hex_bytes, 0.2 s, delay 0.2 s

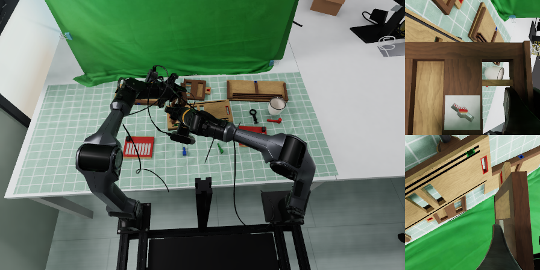R -82 727 493, -34 68 65, -87 -48 4, 37. L -76 705 576, 69 57 44, 47 -82 33, 14. Camera 951, 1 88 48, 100 -1 0

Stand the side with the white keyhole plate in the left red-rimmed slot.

80280080D8008008009E1800800800800800800FFF
